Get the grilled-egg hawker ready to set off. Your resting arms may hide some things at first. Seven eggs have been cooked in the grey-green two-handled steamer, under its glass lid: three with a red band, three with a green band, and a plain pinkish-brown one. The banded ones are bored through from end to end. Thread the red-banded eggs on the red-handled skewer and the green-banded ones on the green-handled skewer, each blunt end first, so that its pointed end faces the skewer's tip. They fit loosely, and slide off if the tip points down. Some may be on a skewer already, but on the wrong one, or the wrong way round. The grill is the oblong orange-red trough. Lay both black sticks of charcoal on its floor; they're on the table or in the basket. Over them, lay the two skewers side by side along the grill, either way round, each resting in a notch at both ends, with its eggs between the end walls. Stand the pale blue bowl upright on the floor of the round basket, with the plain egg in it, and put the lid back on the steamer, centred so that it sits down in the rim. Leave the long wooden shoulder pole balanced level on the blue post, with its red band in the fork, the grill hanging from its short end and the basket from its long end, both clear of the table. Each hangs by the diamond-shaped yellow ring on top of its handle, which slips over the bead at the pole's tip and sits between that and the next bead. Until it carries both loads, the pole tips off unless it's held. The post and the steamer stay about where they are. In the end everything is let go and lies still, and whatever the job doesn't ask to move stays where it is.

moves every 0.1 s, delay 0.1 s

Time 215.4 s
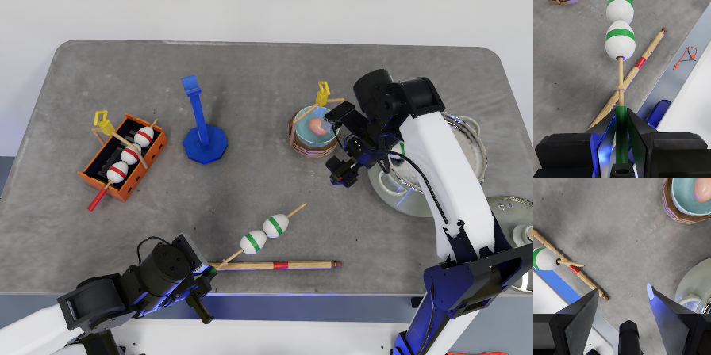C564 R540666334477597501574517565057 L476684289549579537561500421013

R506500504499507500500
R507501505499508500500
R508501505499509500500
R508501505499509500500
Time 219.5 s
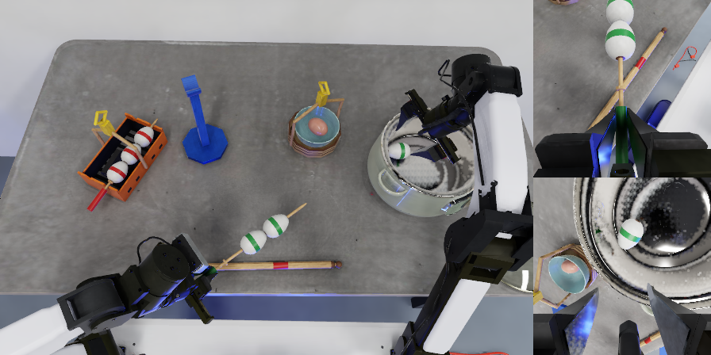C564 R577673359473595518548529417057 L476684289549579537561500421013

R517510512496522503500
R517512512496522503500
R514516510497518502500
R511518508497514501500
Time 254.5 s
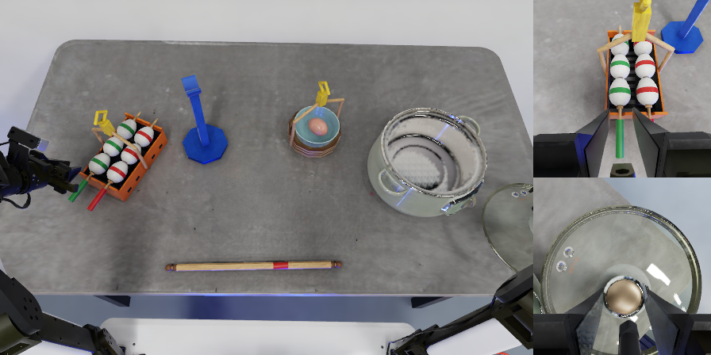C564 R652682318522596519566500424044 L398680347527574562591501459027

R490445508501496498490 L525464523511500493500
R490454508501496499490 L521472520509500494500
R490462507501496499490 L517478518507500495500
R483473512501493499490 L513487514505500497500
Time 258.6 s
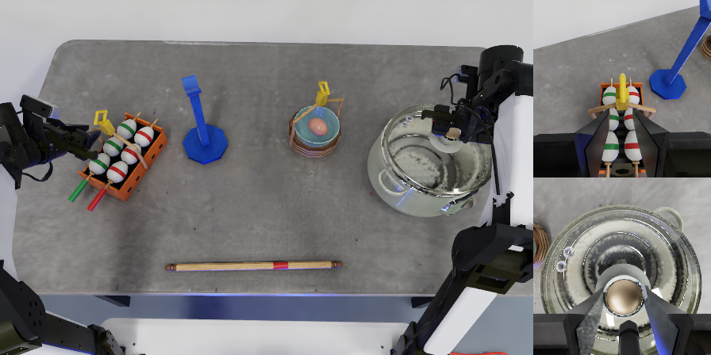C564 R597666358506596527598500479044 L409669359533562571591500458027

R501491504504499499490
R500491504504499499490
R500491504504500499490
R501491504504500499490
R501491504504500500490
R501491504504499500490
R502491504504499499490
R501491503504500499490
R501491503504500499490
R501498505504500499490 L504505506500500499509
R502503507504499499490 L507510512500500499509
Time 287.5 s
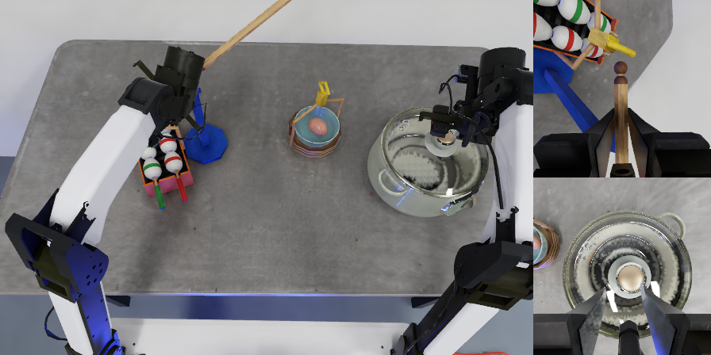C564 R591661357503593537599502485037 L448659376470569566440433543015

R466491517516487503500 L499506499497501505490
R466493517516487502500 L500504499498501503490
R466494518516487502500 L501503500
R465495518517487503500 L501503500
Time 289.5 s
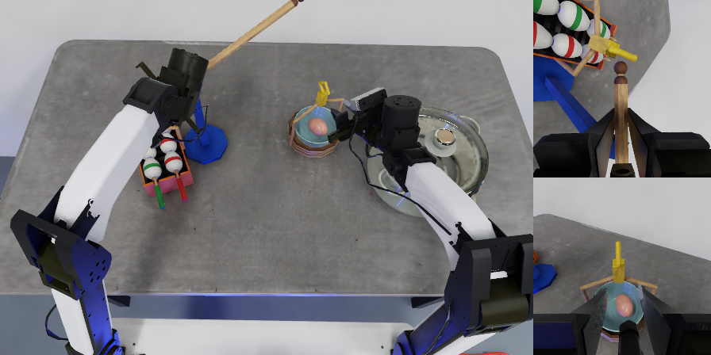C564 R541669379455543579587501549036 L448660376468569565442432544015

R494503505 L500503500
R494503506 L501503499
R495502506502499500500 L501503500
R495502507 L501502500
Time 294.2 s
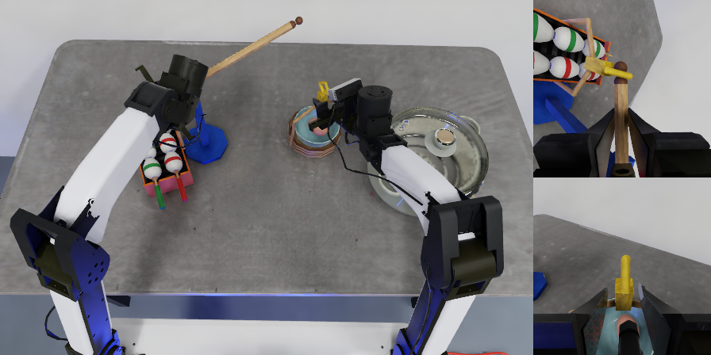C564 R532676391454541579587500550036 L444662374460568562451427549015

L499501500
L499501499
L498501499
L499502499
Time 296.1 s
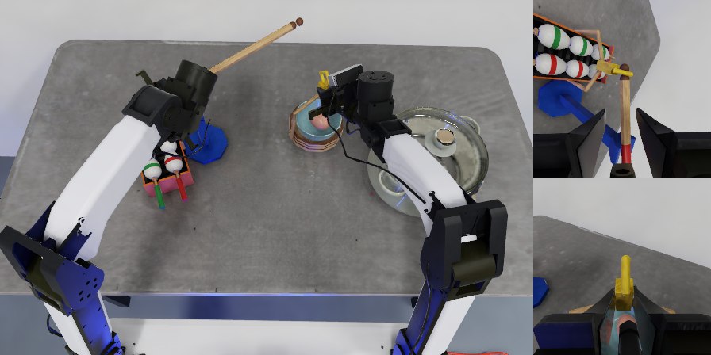C564 R532667393457544579588500548018 L447655362460568561452427550036

R494475518503503501490 L492495470
R494473520503503501490 L494495477
R492466524503504501490 L496496480
R494470518504503501490 L498497487
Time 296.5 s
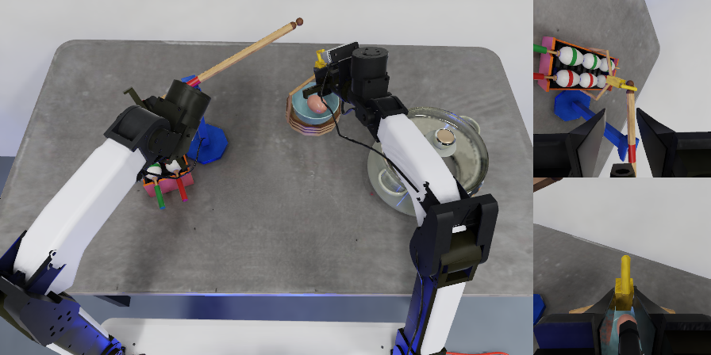C564 R529658402461545581590500543018 L445653350460568561453428550036

R494473515504502501490 L499497495
R495476517503502501490 L500498499
R494474517503503501490 L500498499
R497479511504502501490
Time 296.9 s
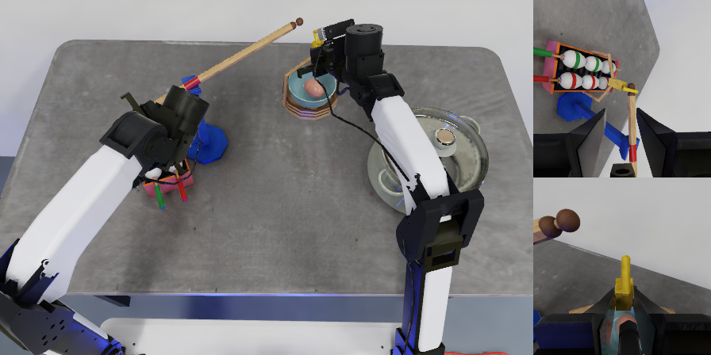C564 R527651407464544582592500540018 L445652349460568561452427550036

R494482505504501501490
R492483504503500501490
R491480504504500501490
R493481503504500502490
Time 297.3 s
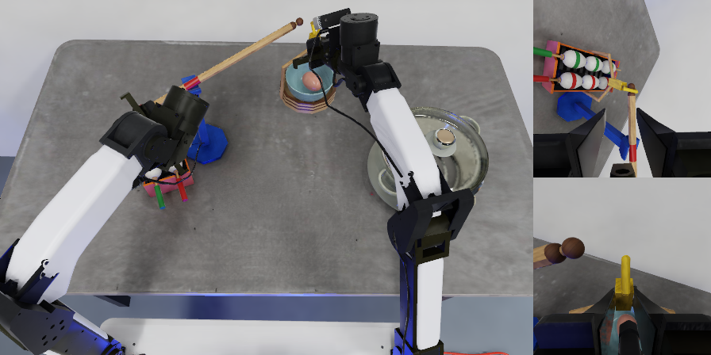C564 R525649408465545582592500540018 L445652349460568561452427550036

R495483502504501502490
R495485502504501501490
R494484501504500501490
R493484501505500501490
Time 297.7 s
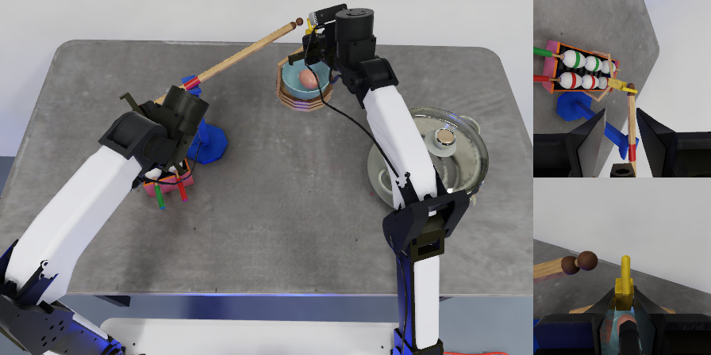C564 R522647408465545582592500539018 L445652349460568561452427549036

R494485501505500502490
R496485502505500502490
R499485503505500502490
R500486504505500501490
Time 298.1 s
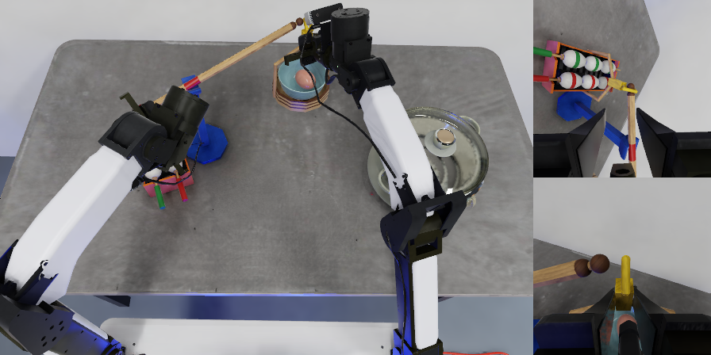C564 R521646407465545582592500540018 L445652349460568561452427549036

R500486504505500501490
R500487504505500501490
R500488503504500501490
R500488503504500501490
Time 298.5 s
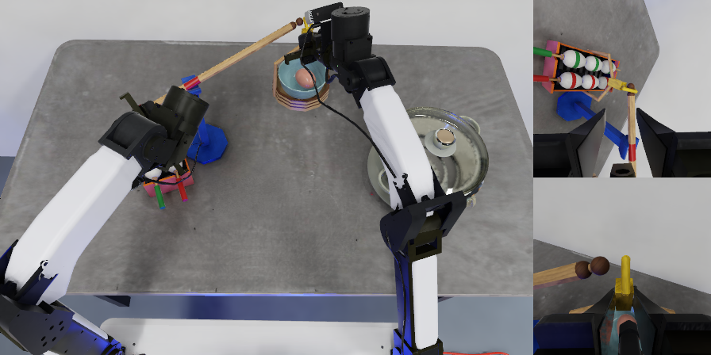C564 R521646407465545582592500539018 L445652349460568561452427549036

R500488504505500502490
R500488504505500502490
R500487504505500501490
R501485504505500501490
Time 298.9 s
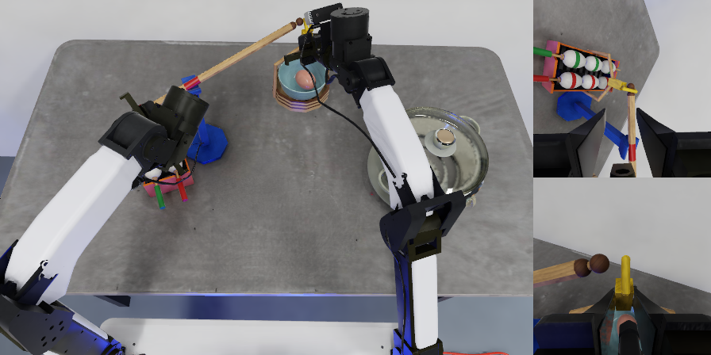C564 R521646407465546582592500539018 L445652349460568561452427549036

R500485504505500502490
R500488504505500502490
R501489504505500501490
R501488504505500501490
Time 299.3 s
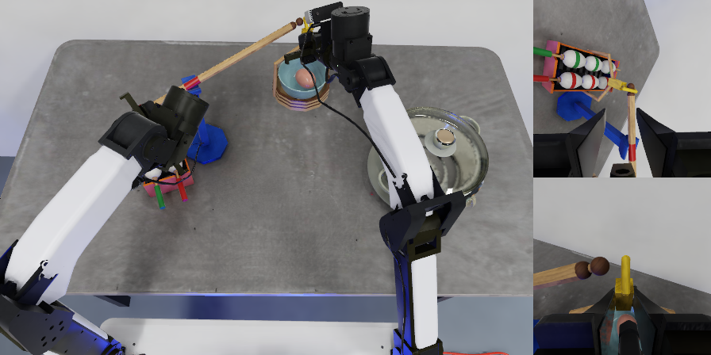C564 R521647407465546582592500539018 L445652349460568561452427549036

R501485503506500501490
R501485503505500502490
R501484504505500502490
R501483504506500502490
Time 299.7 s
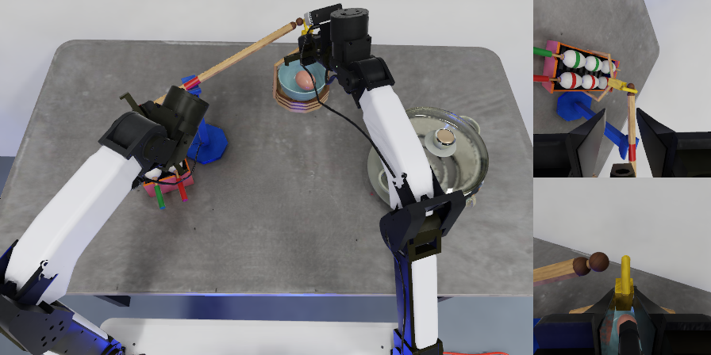C564 R521647407465546582592500539018 L445652349460568561452427549036

R500486504506500501490
R500488503505500501490
R500485503505500501490
R500484503505500502490
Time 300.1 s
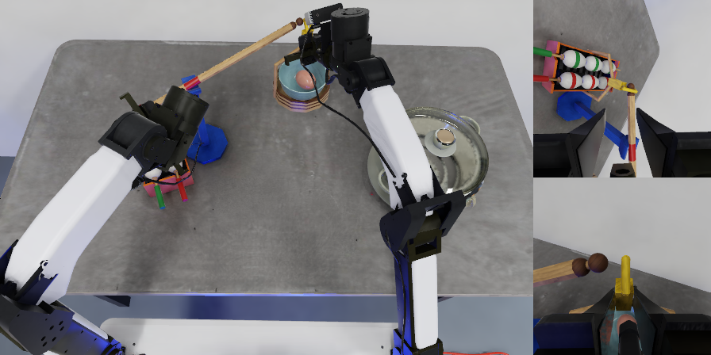C564 R521647407465546582592500539018 L445652349460568561452427549036

R500484503505500502490
R500486504505500501490
R500486504505500501490
R500488504505500501490
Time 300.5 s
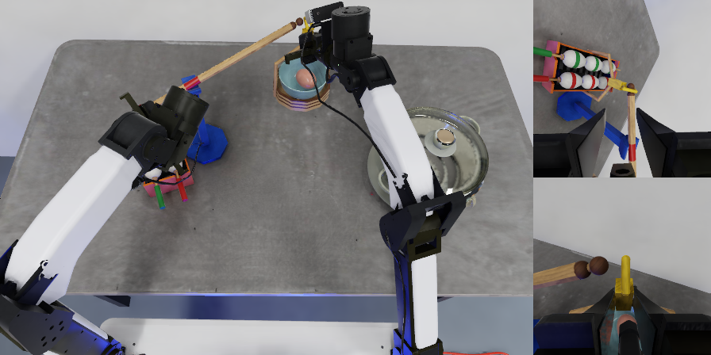C564 R521645407465545582592500539018 L445652349460568561452427549036

R499489503505500501490
R499489503505500502490
R499486503506500502490
R499481503506500502490
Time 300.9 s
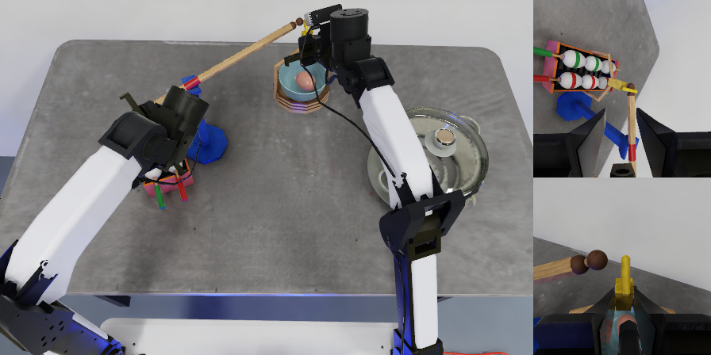C564 R521648407465547581592500539018 L445652349460568561452427549036

R500479503507500502490
R499482503506500502490
R499485503505500501490
R499485503505500501490
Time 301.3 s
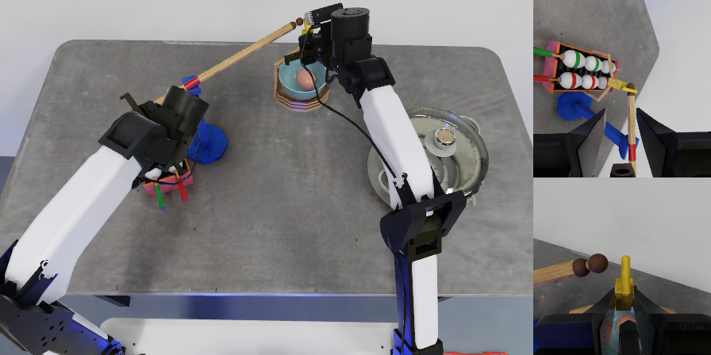C564 R521646407465546582592500539018 L445652349460568561452427549036

R499486504505500502490
R499488504505499502490
R499488503505499501490
R500487504505500501490
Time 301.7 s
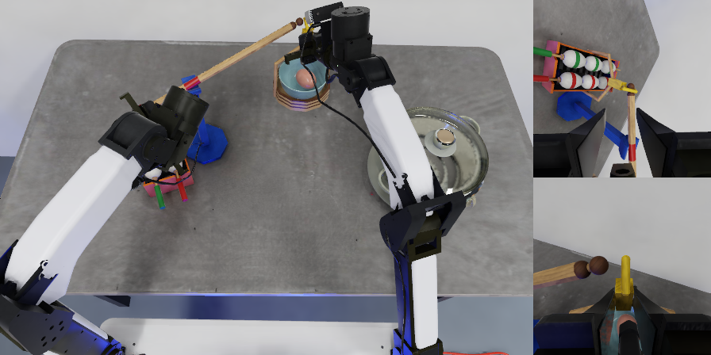C564 R521646407465546582592500539018 L445652349460568561452427549036

R500486504505500502490
R500487504505500502490
R500487504505500501490
R500487504505500501490
R500487503505500501490
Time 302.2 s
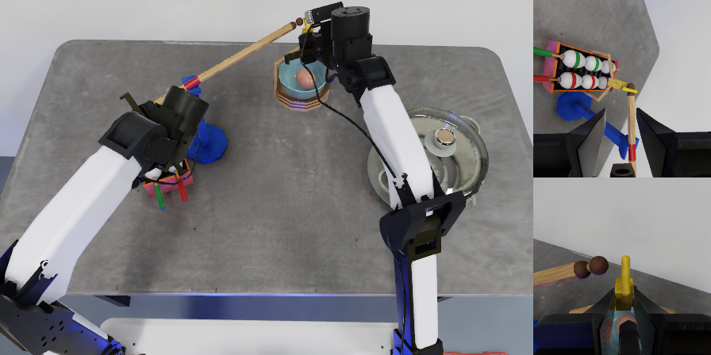C564 R521646407465545582592500539018 L445652349460568561452427549036

R500488503505500501490
R499488503505500502490
R499485504506500502490
R500482504506500502490
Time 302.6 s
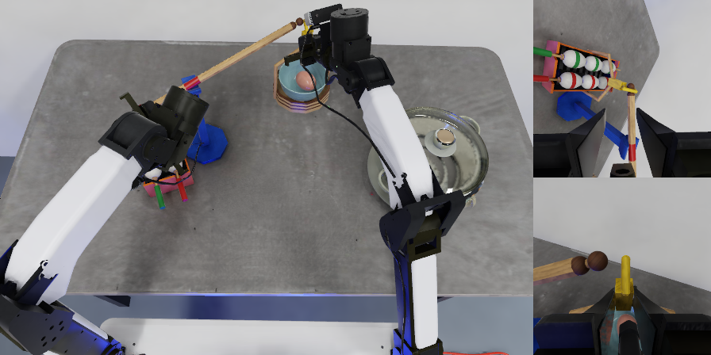C564 R521648407465546581592500539018 L445652349460568561452427549036

R500482503506500502490
R500483503506500502490
R500485503506500501490
R500483503506500502490
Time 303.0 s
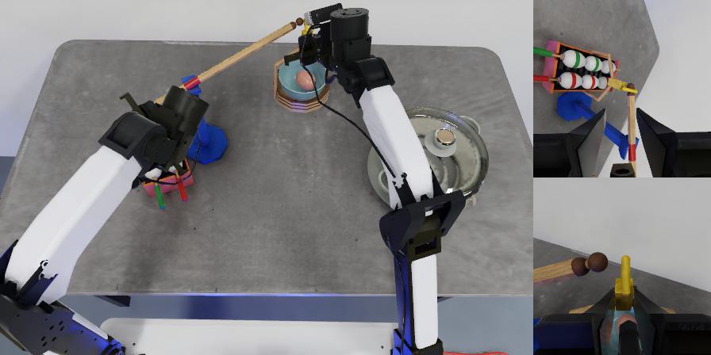C564 R521647407465546582592500539018 L445652349460568561452427549036

R500482503506499502490
R500481503506499502490
R500481503506500502490
R500483503506500502490
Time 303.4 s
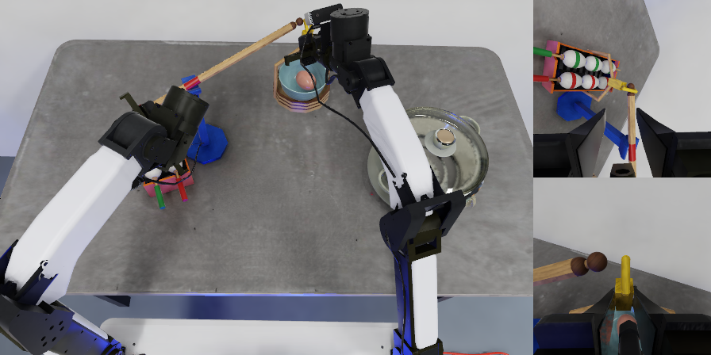C564 R521647407465546582592500539018 L445652349460568561452427549036

R499485503505500501490
R500484503506500501490
R499484503506500501490
R499486503505499502490
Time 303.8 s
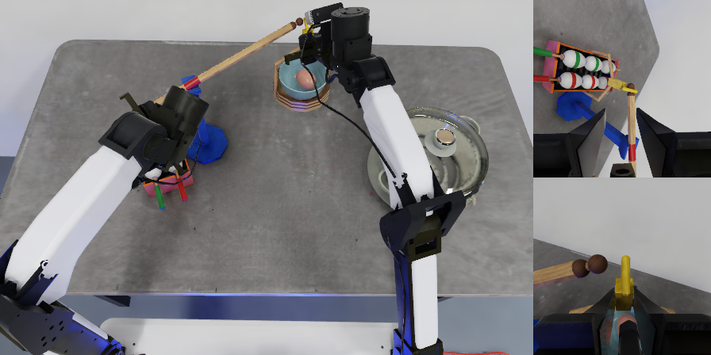C564 R521647407465546582592500539018 L445652349460568561452427549036

R499484503505499502490
R500484503506500502490
R499486503505500502490
R499486503505500501490
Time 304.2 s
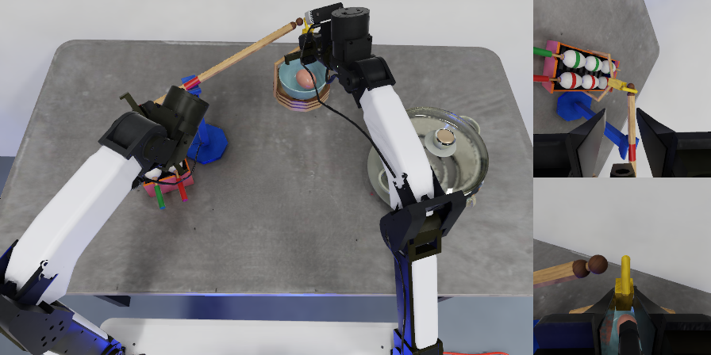C564 R521647407465546582592500539018 L445652349460568561452427549036

R500484503506500501490
R499486504505500501490
R499486503505499502490
R499486503505499502490
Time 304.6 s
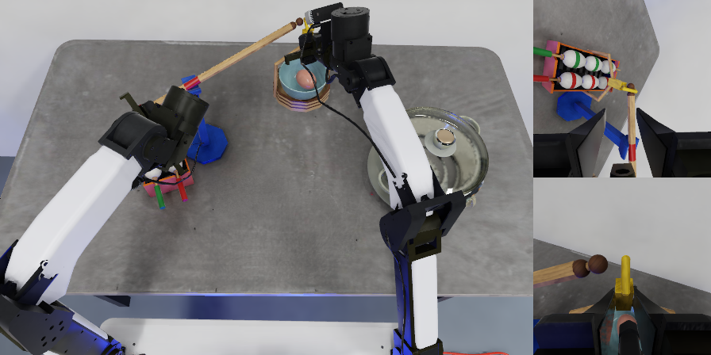C564 R521646407465546582592500539018 L445652349460568561452427549036

R500486503505500501490
R500485503506500501490
R500485503506500502490
R499485503506500502490
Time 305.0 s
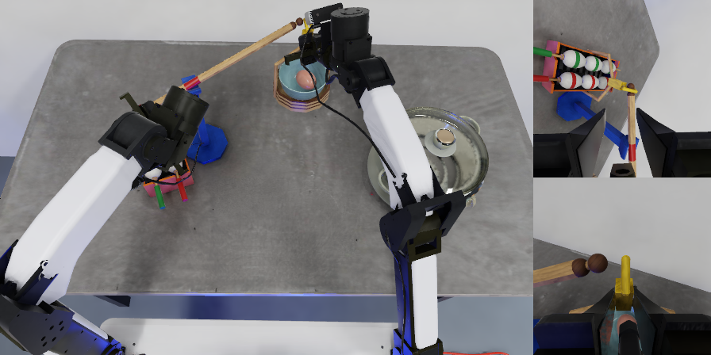C564 R521647407465546582592500539018 L445652349460568561452427549036

R499482503506500502490
R500481503506500502490
R499481503506499502490
R499483503506499501490
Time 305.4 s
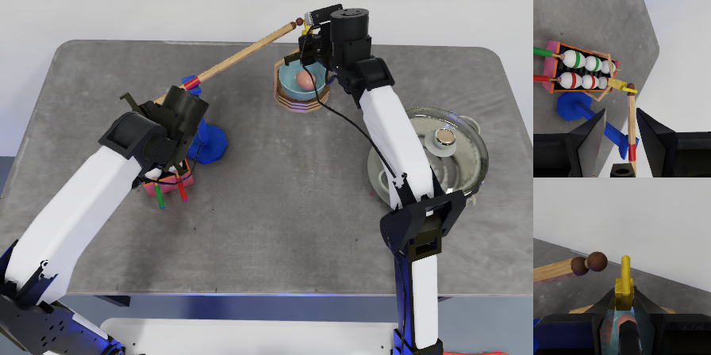C564 R521647407465546582592500539018 L445652349460568561452427549036

R500484503505500501490
R500485503505500502490
R500486503505500502490
R499487504505500501490
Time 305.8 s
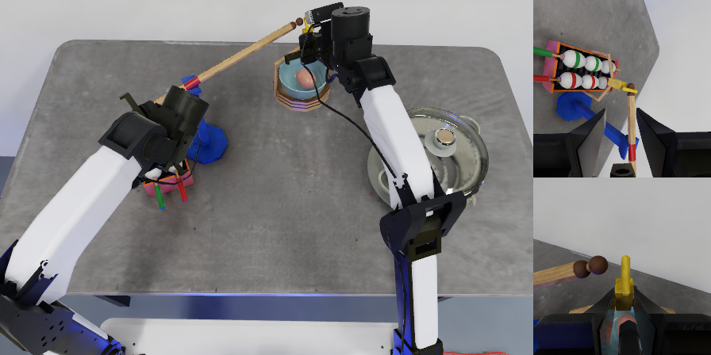C564 R521646407465546582592500539018 L445652349460568561452427549036

R500485504506500501490
R499486503505500501490
R499486503505499502490
R499486503505499502490
R500486504505500501490
R498482503505500501490
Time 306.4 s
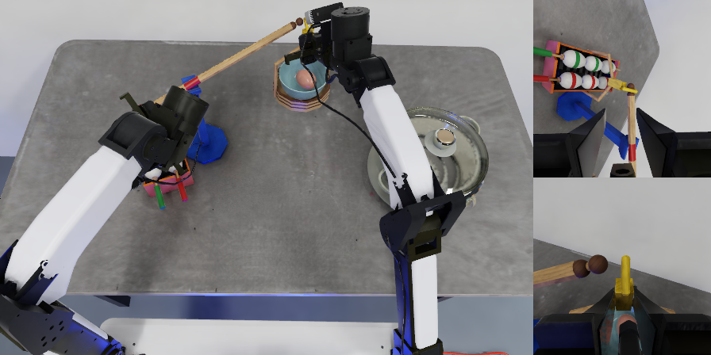C564 R521646407465546582592500539018 L445652349460568561452427549036

R497479502505500502490
R496479501505500502490
R496481501505499501490
R497485502504500501490
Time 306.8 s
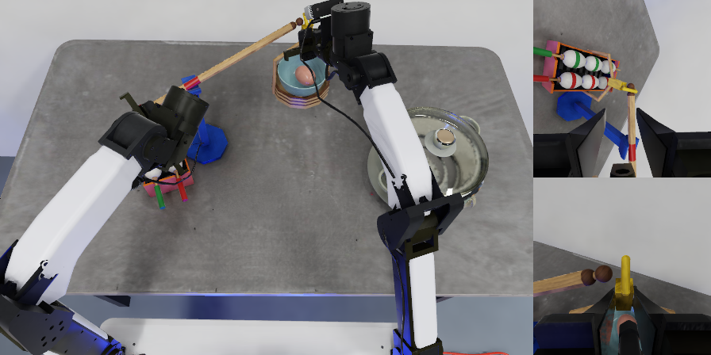C564 R520642406465544582592500539018 L445652349460568561452427549036

R499488503504500501490
R499490503504500501490
R499489503505500501490
R499489503505500501490
